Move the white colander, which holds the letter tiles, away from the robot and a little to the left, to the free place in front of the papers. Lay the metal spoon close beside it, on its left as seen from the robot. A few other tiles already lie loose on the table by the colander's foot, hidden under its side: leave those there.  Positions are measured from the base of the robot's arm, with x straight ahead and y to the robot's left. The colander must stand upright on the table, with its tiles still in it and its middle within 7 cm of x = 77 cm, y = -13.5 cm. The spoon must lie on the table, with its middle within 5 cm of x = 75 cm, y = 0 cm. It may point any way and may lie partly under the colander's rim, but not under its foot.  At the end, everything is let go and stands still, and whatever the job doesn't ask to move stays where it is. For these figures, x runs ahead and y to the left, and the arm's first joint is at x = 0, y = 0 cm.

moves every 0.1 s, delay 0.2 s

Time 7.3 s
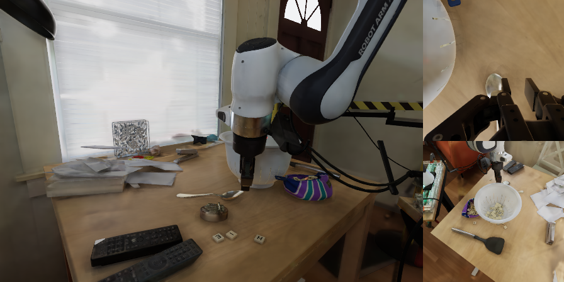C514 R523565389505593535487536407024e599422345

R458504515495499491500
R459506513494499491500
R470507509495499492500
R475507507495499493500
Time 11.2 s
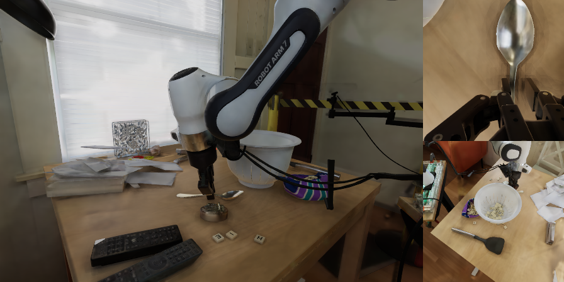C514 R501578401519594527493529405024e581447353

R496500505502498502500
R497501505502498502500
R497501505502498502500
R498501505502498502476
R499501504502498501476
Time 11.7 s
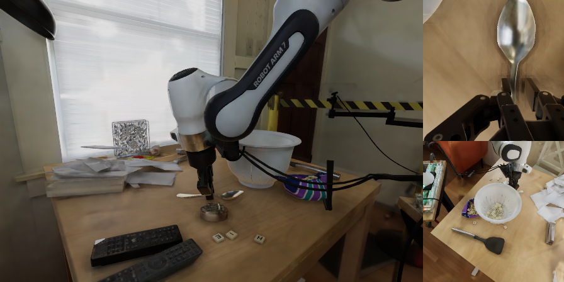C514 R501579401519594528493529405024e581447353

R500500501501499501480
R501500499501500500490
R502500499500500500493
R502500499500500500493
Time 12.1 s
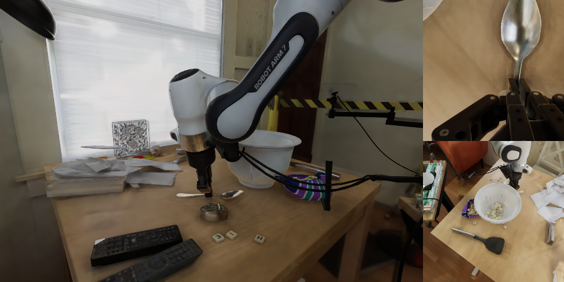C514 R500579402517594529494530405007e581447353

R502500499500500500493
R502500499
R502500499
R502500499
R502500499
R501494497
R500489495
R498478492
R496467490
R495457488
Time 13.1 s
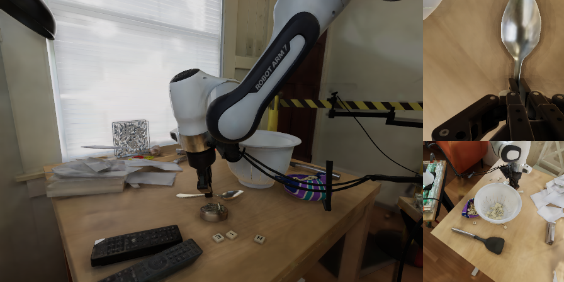C514 R500579402517594529495531405007e581447353

R496452486
R500462489
R503474491499502498493
R505486493498502498493
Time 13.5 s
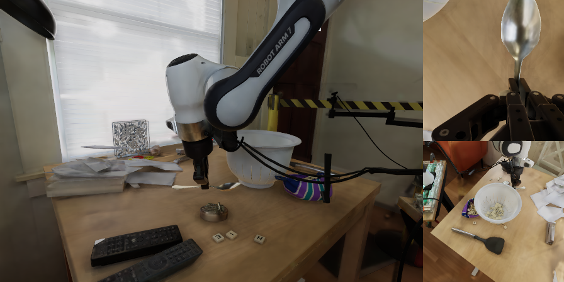C514 R497570400514594531495532405007e583443351

R506492495498503498493
R505494495498503498493
R504493496498503498493
R502492496498502498493
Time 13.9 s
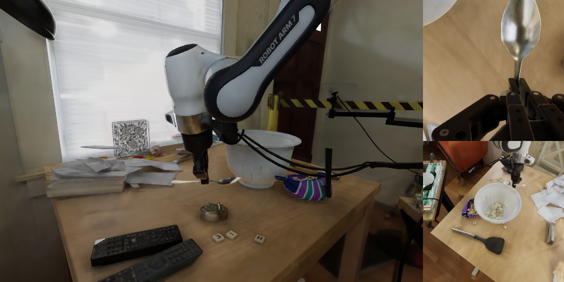C514 R497567399515594531495532405007e584440350

R500493496
R499496498
R498499500
R498501501
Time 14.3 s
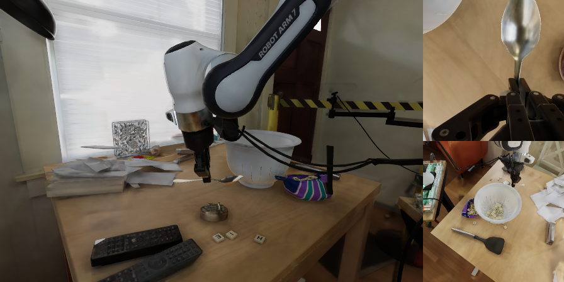C514 R498565398517594530494531405007e584440350

R498502502
R498502502
R498502501
R498503501
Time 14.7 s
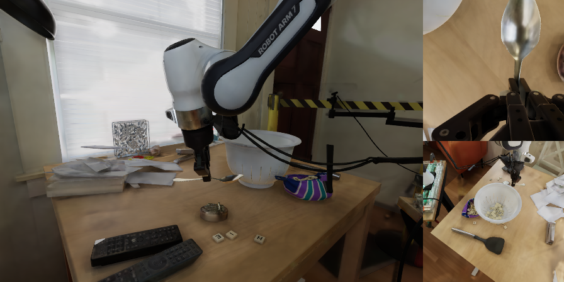C514 R498564398517594529493531405007e585439350

R498503500
R498503500
R499503500
R499502501
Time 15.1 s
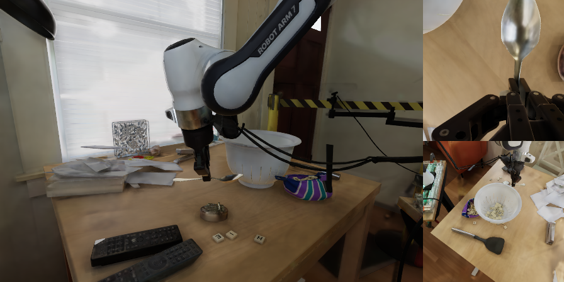C514 R498564398517594529494530405007e585439350

hold
hold
hold
hold
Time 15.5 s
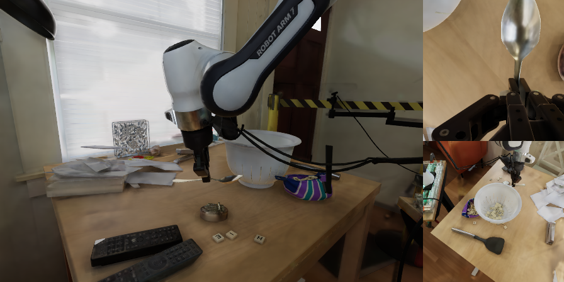C514 R498565398517594529494530405007e584440350

hold
R489500490
R478500480
R476501478
R471502473
R468502472
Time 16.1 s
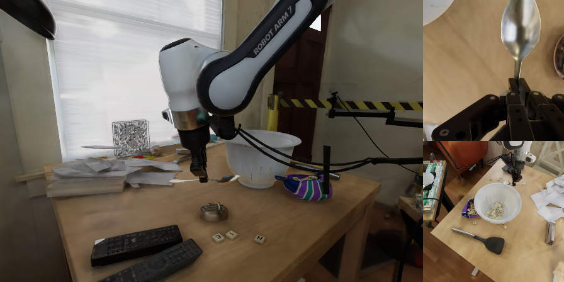C514 R495565395517594528494530405007e583441350

R466502472
R463503471502503501493
R461503470502503501493
R461504471502504501493
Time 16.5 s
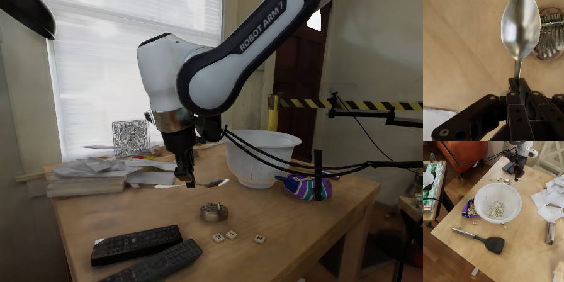C514 R487564387517595528497529404007e579446347

R460506471502503501493
R459508471503504501493
R460509473503504502493
R468518482503504502493
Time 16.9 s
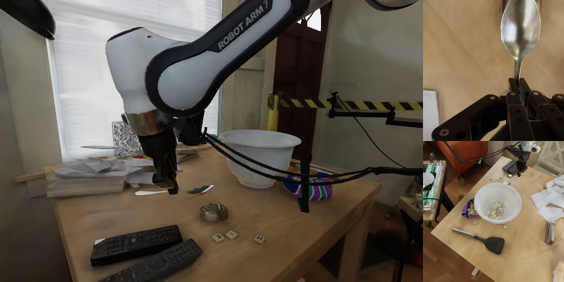C514 R477565377517595527497528404007e575455343

R477524491503503502493
R484526499502503502493
R489524503502503502493
R491518503502503502493
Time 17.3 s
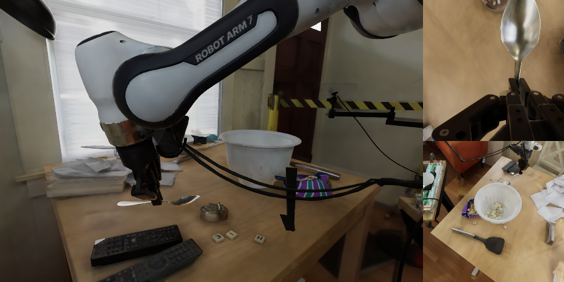C514 R469569371517594528497529404007e571467340

R493513503502503502493
R495510503502503501493
R497508504502503501493
R498508504503503501493
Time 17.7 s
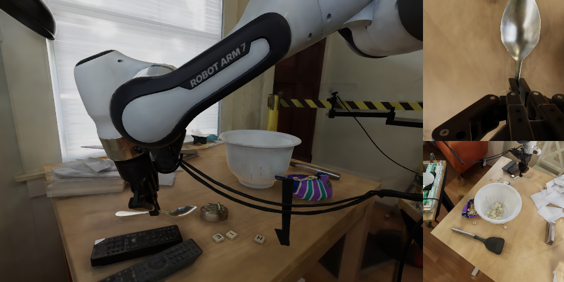C514 R468575371517595527496529404007e570475340

R498509505503502501493
R499507504503502501493
R498504504503502501517
R498501504503502502517
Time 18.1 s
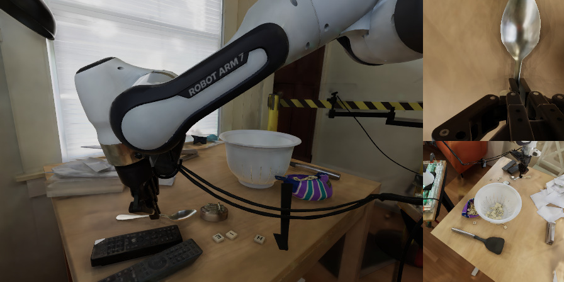C514 R468578372518595527496528404007e570477340

R498500504503502502517
R498500504503502502507
R498500503503502502500
R498500502502502502500
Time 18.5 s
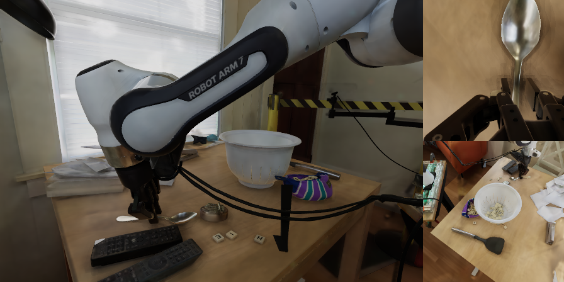C514 R468579372518595527496529404025e570478340

R498501501
R498501500
hold
hold
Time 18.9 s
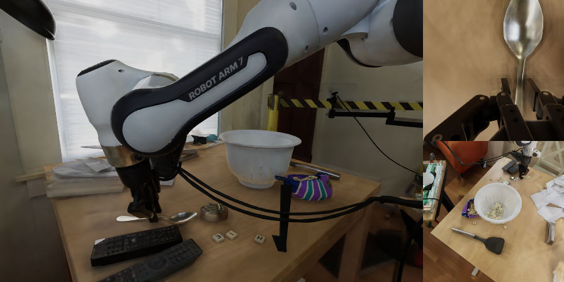C514 R467578373517594528493530405025e570478340

hold
hold
hold
R501498501
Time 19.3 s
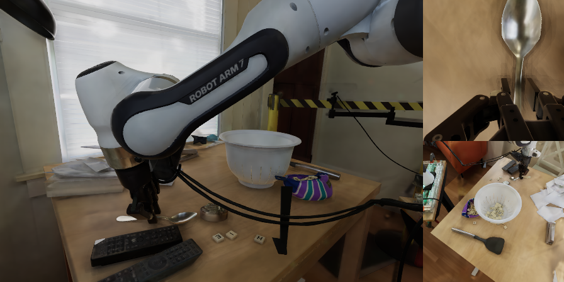C514 R467579372516594529493530405025e570478340

R501498501
hold
hold
hold
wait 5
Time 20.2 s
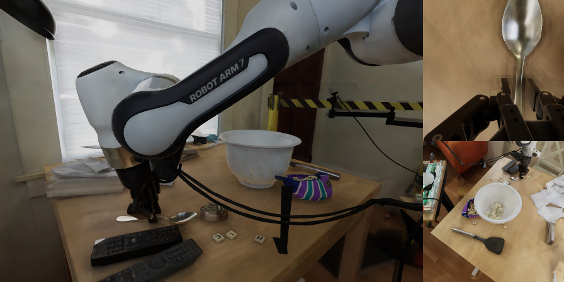C514 R467579373517594529493530405025e570478340

hold
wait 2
R497484496
R495468491
R507457494501499500500
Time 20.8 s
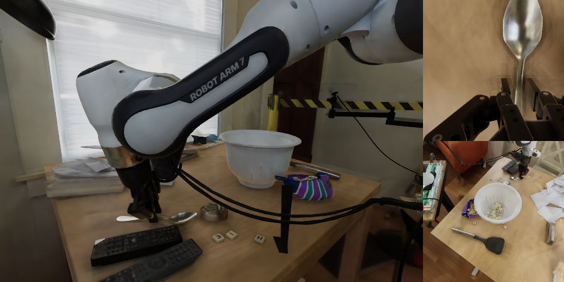C514 R467578373517594529493530405025e570476340

R514462494
R532459499501499499500
R542466505501498500506
R551471509502499500506
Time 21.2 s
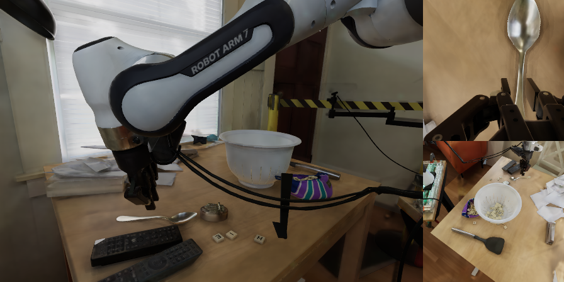C514 R467568372515594530494531405025e571468340

R557474512502499500500
R546483508
R545483508501499501500
R543482508
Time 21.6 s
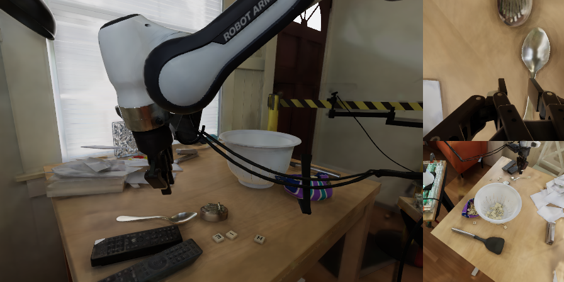C514 R477560375513594532496533406031e577449340

R545480511501499503500
R534482508
R535480509501499503507
R536479510502499503507
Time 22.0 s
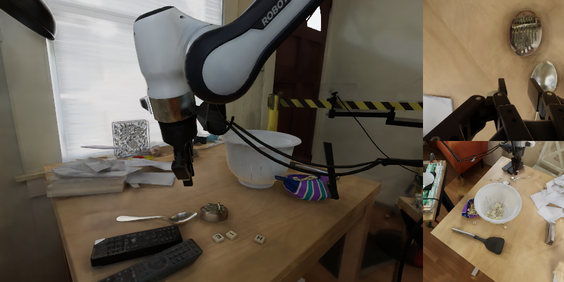C514 R489556379512594533497533406031e584436340

R539477512502499503500
R529481509502499503500
R530480510501499503500
R531479512502499503500
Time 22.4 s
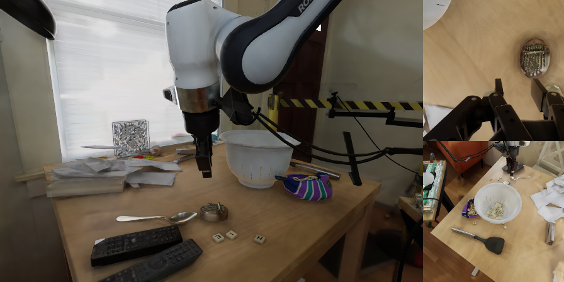C514 R500551382510593534498534406038e592427341

R535477515502499504500
R525480512502499503500
R527478512502499504507
R528477513502499504507
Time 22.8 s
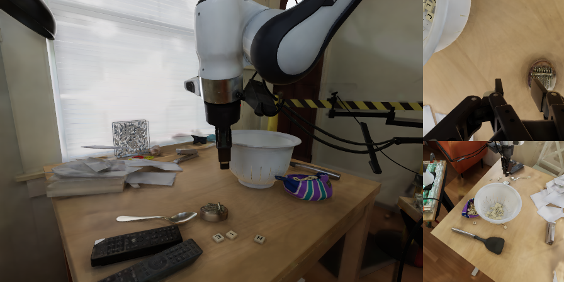C514 R510547385509593535499536407038e601419340

R532475515502499504500
R523479513501499503500
R525478514502499504500
R526478515502498504500
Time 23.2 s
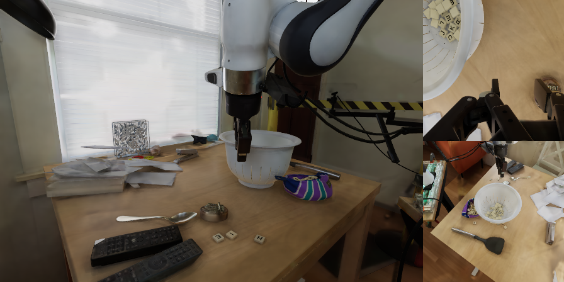C514 R521543388506593537499537407045e610413340

R528478517502498504500
R522480516502498503500
R518484516502498503506
R513488516502498503506
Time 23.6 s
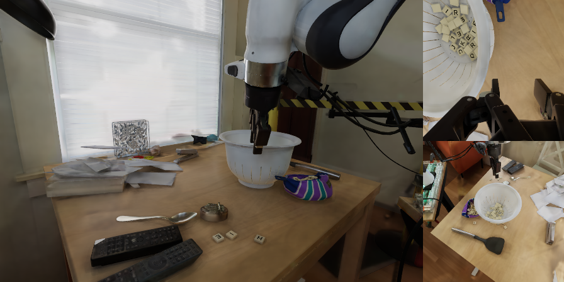C514 R531539392504593538500538407045e619408340

R510492516501498503500
R507493517
R503492516
R500491516
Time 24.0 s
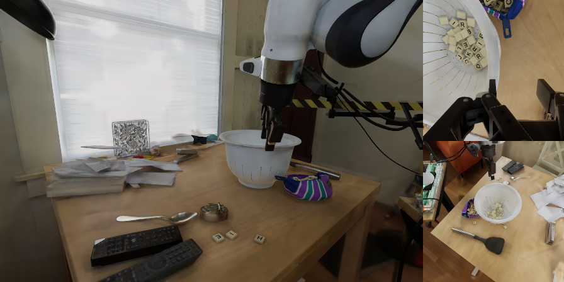C514 R538538394502592538500538408051e625406340

R498491515502498501500
R498491515502498501500
R498491516502498501500
R497491516502498502500
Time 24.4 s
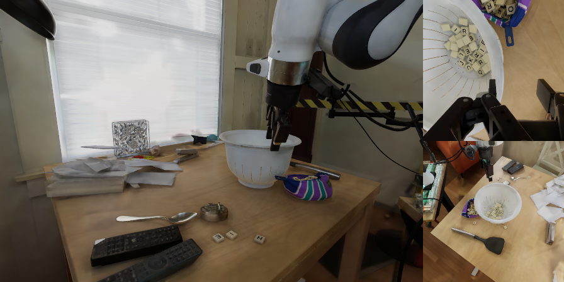C514 R541538395502592538499538408051e627405340

R495491514502498502500
R493491513
R491490512
R489490512
